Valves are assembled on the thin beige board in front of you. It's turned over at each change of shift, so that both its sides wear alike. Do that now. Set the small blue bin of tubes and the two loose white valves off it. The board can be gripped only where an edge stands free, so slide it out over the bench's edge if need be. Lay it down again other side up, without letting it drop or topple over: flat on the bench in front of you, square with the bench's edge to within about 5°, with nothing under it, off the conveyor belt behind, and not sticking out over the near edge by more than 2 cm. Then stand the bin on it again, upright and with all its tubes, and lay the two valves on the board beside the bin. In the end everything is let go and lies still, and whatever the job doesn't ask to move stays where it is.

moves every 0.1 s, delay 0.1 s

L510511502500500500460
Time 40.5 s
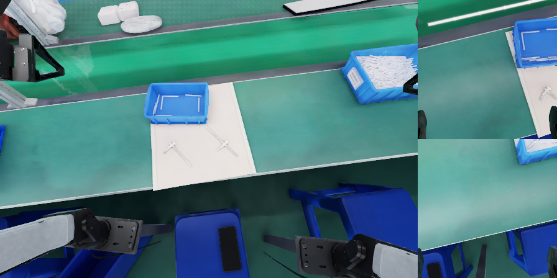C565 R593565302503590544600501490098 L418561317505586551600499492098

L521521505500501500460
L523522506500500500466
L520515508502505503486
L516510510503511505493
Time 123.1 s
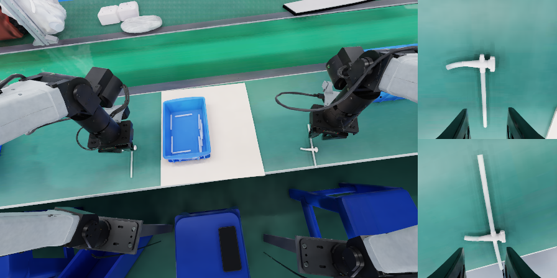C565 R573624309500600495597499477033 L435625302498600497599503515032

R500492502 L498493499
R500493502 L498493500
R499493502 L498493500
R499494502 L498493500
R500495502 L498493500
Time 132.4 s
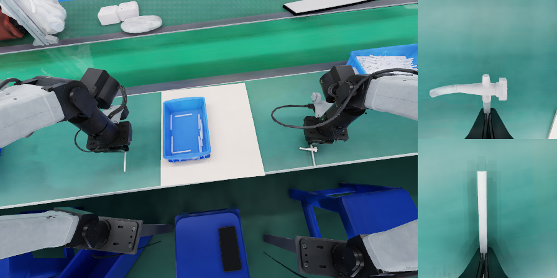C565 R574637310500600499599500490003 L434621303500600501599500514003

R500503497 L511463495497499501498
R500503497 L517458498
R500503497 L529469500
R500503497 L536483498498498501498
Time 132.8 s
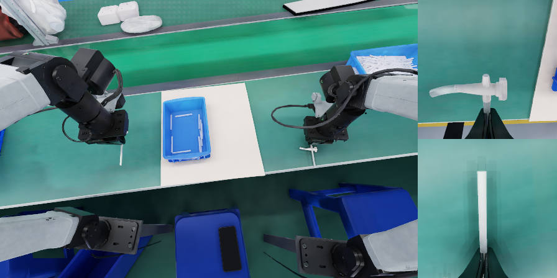C565 R574637310500600499599500490004 L439610304500600502599500513003

R500502497 L541495497497498502498
R500502497 L530498500497496502498
R500502497 L531497504499495501498
R500502497 L535496506500495500498
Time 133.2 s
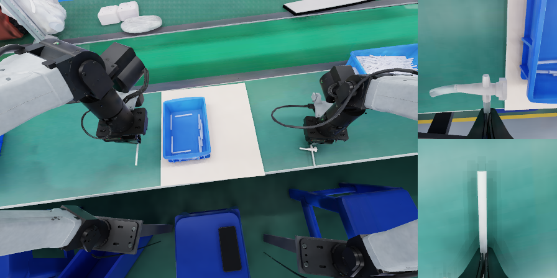C565 R574637310500600499599500490004 L451610302498600498599502511003

R500502497 L543496507501496500498
R500502497 L535497505501497500498
R500502497 L534498505501496500498
R500502497 L537498506501495500498
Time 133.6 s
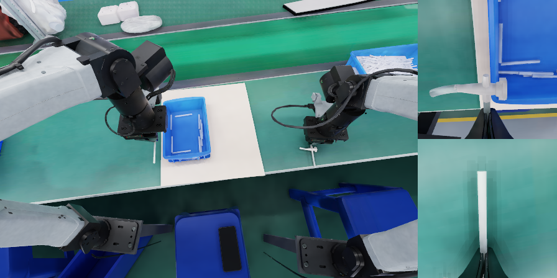C565 R574637310500600499599500490004 L462610303498600498599502510003

R500502497 L544498508501496500498
R500502497 L536498505500497500498
R500502497 L534498504500497500498
R500502497 L536498503500497501498
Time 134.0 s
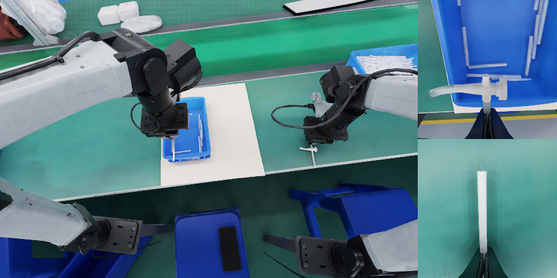C565 R574637310500600499599500490004 L475610305498600499599502510003

R500502497 L543498505500497501498
R500502497 L535500502
R500502497 L534501502499497501498
R500502497 L534500502499497501498
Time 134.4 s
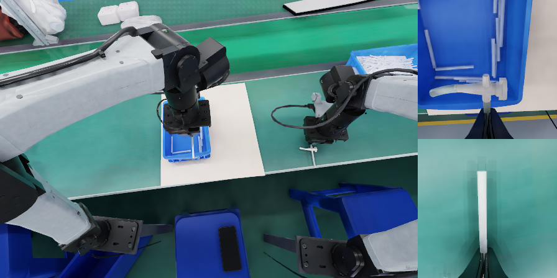C565 R574637310500600499599500490004 L487610306498600500600502510003

R500502497 L542499504499497501498
R500502497 L533501501
R500502497 L533502498
R500502497 L533503498498498502498
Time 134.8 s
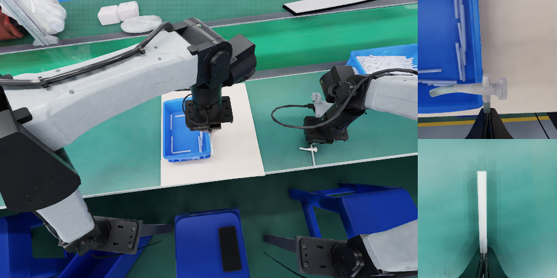C565 R574637310500600499599500490004 L499609307499600500599501510003

R500502497 L541503501
R500502497 L529505500498498502498
R500502497 L520518496498498503498
R500502497 L513530495498498503498
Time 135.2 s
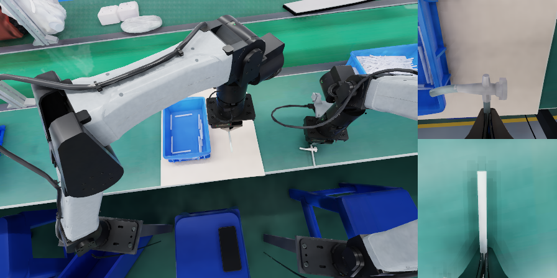C565 R574637310500600499599500490004 L510611309499600501599500510003

R500502497 L515537497498498503498
R500502497 L512546499
R500502497 L509547500
R500502497 L506542500
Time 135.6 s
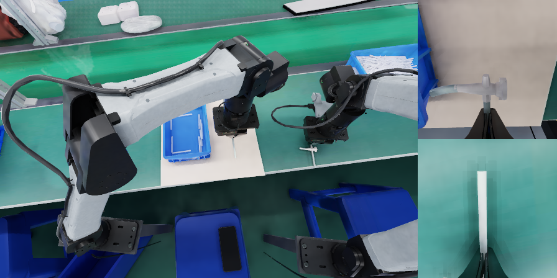C565 R574637310500600499599500490004 L511622308496600498599505511003

R500502497 L508527502
R500502497 L509523503
R500502497 L508522502
R500502497 L505524500
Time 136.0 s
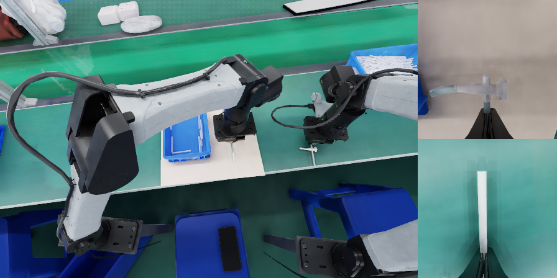C565 R574637310500600499599500490004 L512628308497600499599503512003

R500502497 L505523499
R500502497 L504520499
R500502497 L504519499
R500502497 L504518499
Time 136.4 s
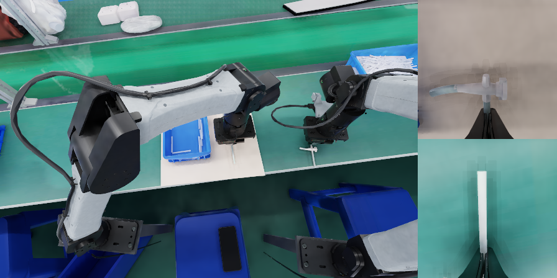C565 R574637310500600499599500490004 L512631309497600499599503512003

R500502497 L503519498
R500502497 L503519498
R500502497 L502517497
R500502497 L503514498
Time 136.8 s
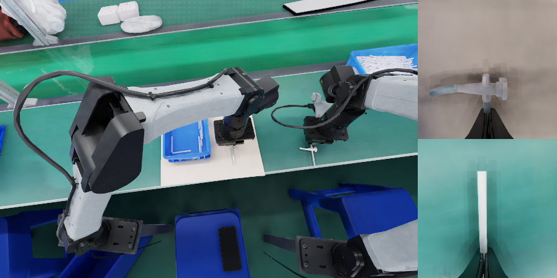C565 R574637310500600499599500490004 L512635309498600499599502512003

R500502497 L502511498
R500502497 L502510498
R500502497 L502510497
R500502497 L501510497
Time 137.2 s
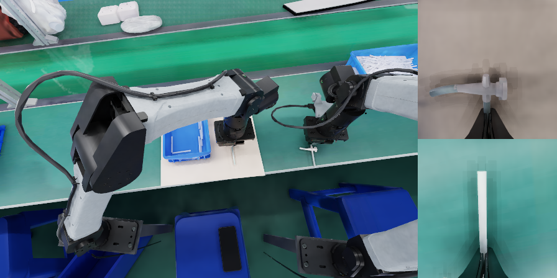C565 R574637310500600499599500490004 L513635309498600500599502512003

R500502497 L501510497
R500502497 L501510497
R500502497 L501510497
R500502497 L501510497
R500502497 L501509497
R500502497 L501507497
R500502497 L501506498
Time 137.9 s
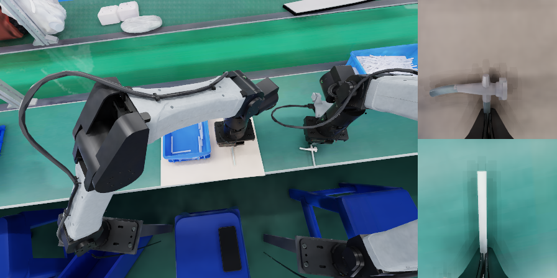C565 R574637310500600499599500490004 L513636309498600499599502512003

R500502497 L501506497
R500502497 L501506498
R500502497 L501506498
R500502497 L501506498
R500502497 L501505498
R500502497 L501505498
R500502497 L501505498
R500502497 L501505498
R500502497 L501505498
R500502497 L501505498
R500502497 L501505498
R500502497 L501505498
R500488497 L501504498500500500530
R499474497 L501503498500500500530
R486460504499497500498 L502486498499500500520
R472447516502494500498 L503470498
R460454525504492501498 L499458498
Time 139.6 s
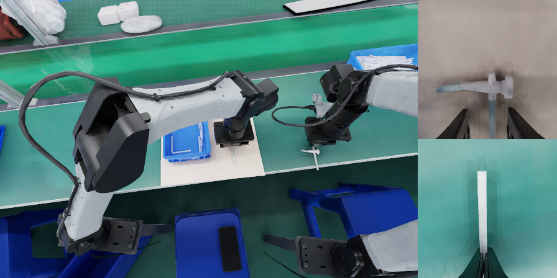C565 R572631310500600495600499492004 L513634309496600499599504512032

R455469522503492501498 L490452497
R457486515500493500498 L480451494
R472496509498496500498 L484454495
R471497512499496500498 L477457496501501497500
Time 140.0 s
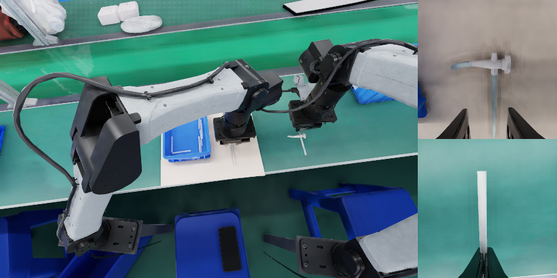C565 R558625316501600497600500504004 L510627307494600498599506512032

R467493517501495501498 L468464497501501496500
R459491524503494501498 L457469495501501497500
R466492519503495501498 L469474498502501496500
R467493517502495501498 L473476500503502495500
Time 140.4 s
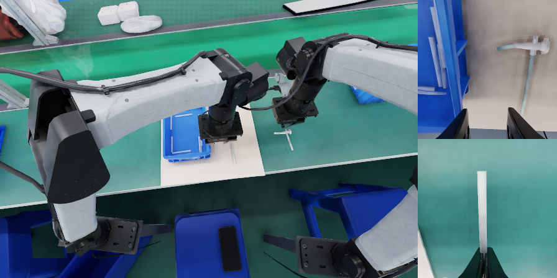C565 R548625320501600497599500512004 L499620305493600496599507514032

R466493517501495501498 L472479499503503495500
R459493521502494501498 L462481496502503496500
R466494516502495501498 L472480500503502496500
R467494513501494501498 L472479500503503495500
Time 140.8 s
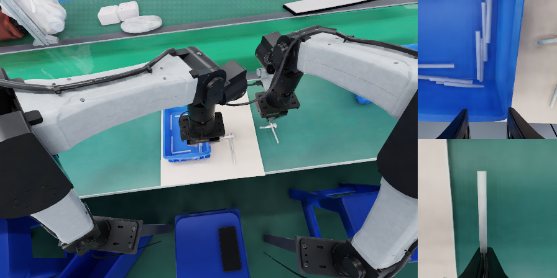C565 R537625326501600497598500519004 L488618303493600496599507514032

R468494514501495500498 L470481499503503495500
R462494519501493501498 L459482495502503497500
R463501516501495501498 L457480496503503496500
R468507511501496500498 L458480496503503496500
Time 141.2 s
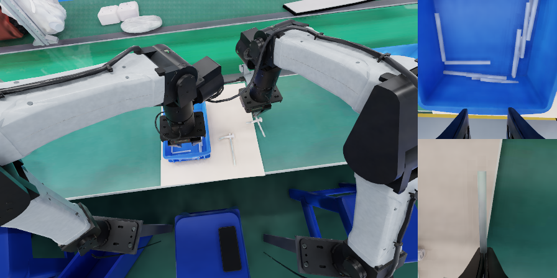C565 R527625331501600498597500525004 L477615302494600496599506515032

R474511508 L458481495503504496500
R482513507 L458483495503504497500
R487512507 L460484494502504497500
R491510507502501501498 L464485493502505498500
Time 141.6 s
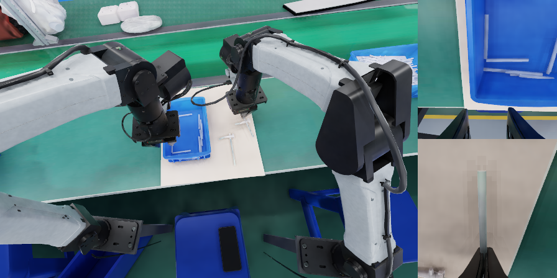C565 R522631331502600495596499527004 L464612301497600498599504516032

R492509507503501502498 L469487493501505499500
R493508506 L479490493501505499500
R494508504 L482491494501504499500
R494506504 L484491494501504499500
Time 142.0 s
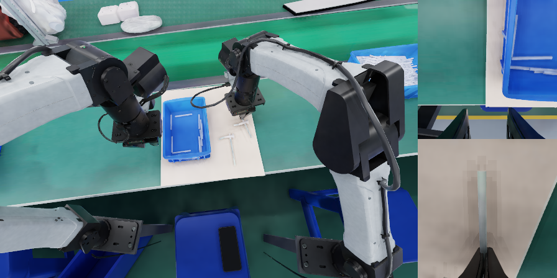C565 R522633332502600496596499527004 L457610300497600498599503514032

R494507504 L483490495501503499500
R494506504 L485490495501503499500
R495506503 L486491495501503499500
R495506502 L487491494501503499500
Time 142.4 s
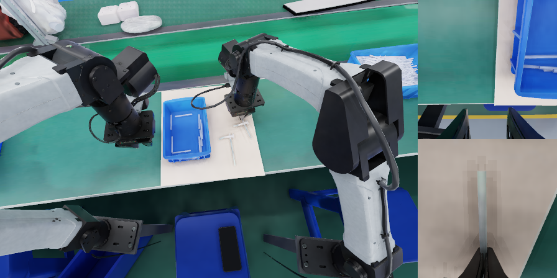C565 R522635332501600497596500527004 L453609299497600498599503514032

R495505503 L486491494
R495505503 L487491494
R495504503 L490492495
R495504502 L493493496
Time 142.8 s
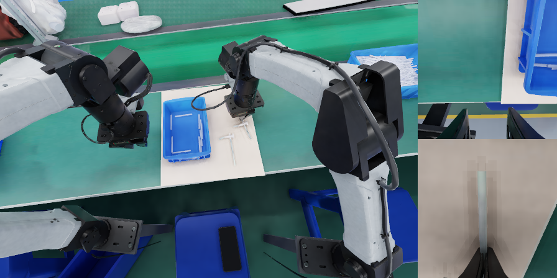C565 R522636332502600496596499527004 L450609299497600498599503513032

R495502503 L495493496
R495502503 L495493496
R495502502 L495493496
R495502503 L496494496
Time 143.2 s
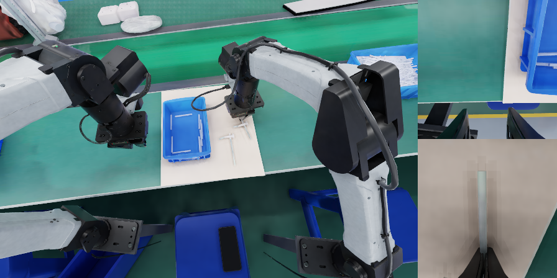C565 R522636332502600497596499527004 L450609298497600497599503513032

R495502502 L496493497
R495502502 L496493497
R495502502 L496493497
R495502502 L496493497
R495502502 L496493497
R495502502 L496493497
R495502502 L496493497
R495501502 L497494497
R496501502 L498497498
R496501502 L499499498
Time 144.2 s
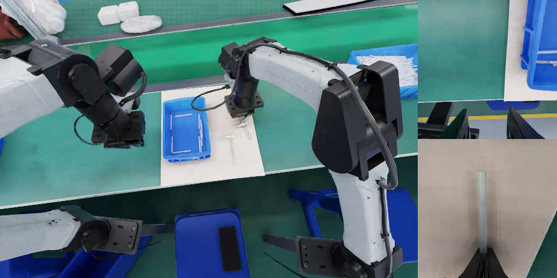C565 R522636332501600497597499526004 L449607298498600499599502512032

R496501502
R496501502
R496501502
R496501502
R496500502501500500530
R497499502501500500530
R499482502502500501521
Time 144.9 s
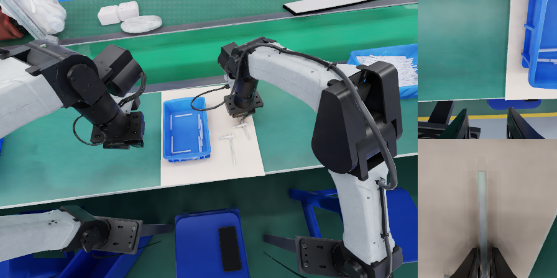C565 R521636332501600497597499526022 L449607298498600499599502511032

R501465501503500502500
R512447503508500503500
R524431503512500505500
R541424503516500506500
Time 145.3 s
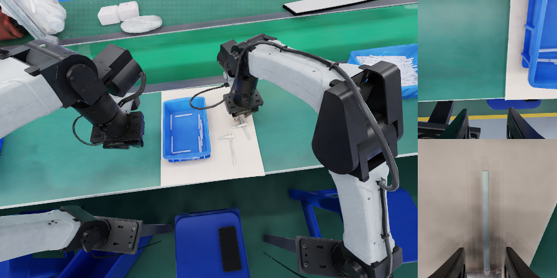C565 R522631332500600499597500526032 L449607298498600499599502511032

R535438505514500505500
R541447507514499505500
R537460507511498503500
R540463501509497502500
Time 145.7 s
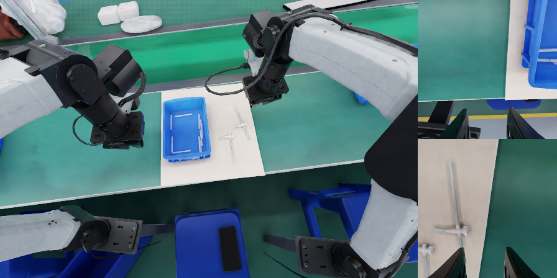C565 R534616332496599510597502524032 L449607298498600499599502511032

R527466503508497502500
R516471502507497502500
R506479500505497501500
R502483499504497501500
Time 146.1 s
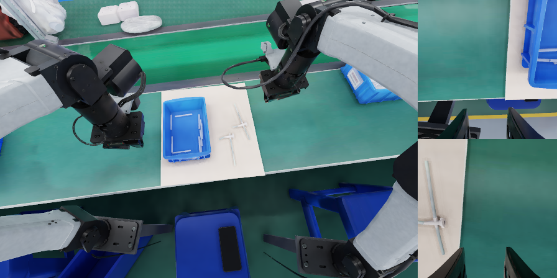C565 R541611334495599513597501523032 L449607298498600499599502511032

R502483499504497501500
R502484499504497501500
R502484499504498501500
R502484499504498501500
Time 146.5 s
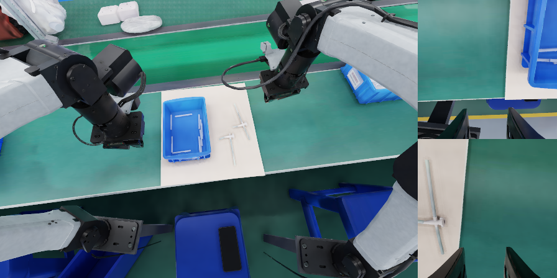C565 R541611334495599513597501524032 L449607298498600499599502511032

R502484499504498501500
R502484499504498501500
R502484499504498501500
R502484499504498501500
R502485499504499501500
R502488499503499501500
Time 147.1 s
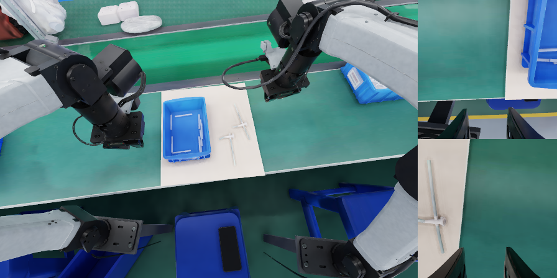C565 R541609333495599516597501525032 L449607298498600499599502511032

R502494499
hold
hold
hold
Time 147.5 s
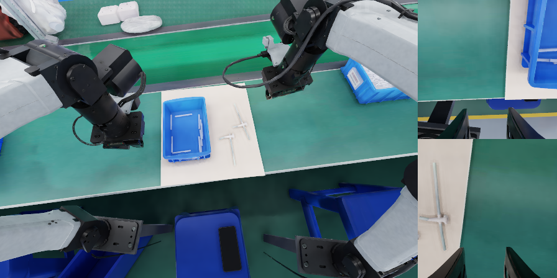C565 R541607333494598517596501526032 L449607298498600499599502511032

hold
hold
hold
hold
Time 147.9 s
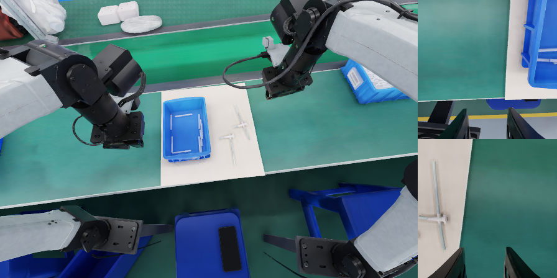C565 R541607333494598517596501526032 L449607298498600499599502511032

hold
hold
hold
hold
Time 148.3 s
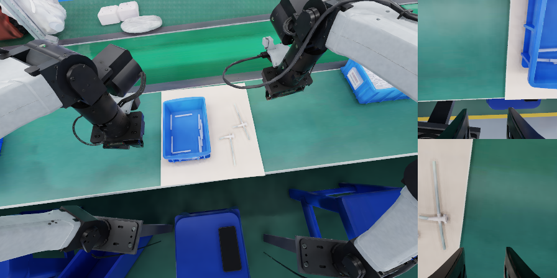C565 R541607333494598517596501526032 L449607298498600499599502511032

hold
hold
hold
hold
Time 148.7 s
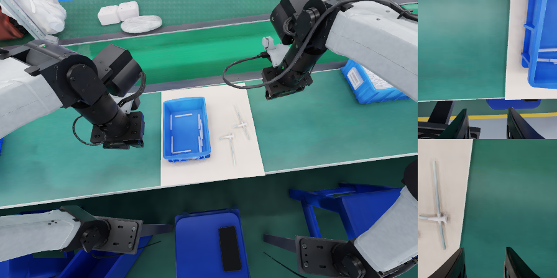C565 R541607333494598517596501526032 L449607298498600499599502511032

done
